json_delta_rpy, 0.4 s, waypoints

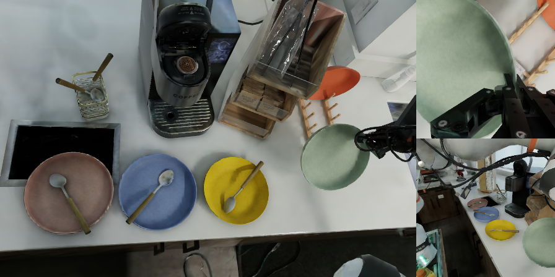R 572 -455 190, 39 25 -89, 67 -74 8, 7. Camera 300 201 864, 36 -27 -89, -10 -96 25

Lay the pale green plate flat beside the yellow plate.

{"arm": {"position": {"x": -71.6, "y": 28.6, "z": -94.5}, "rotation": {"roll": 6.7, "pitch": 30.7, "yaw": -18.1}, "grip": 0.00}}
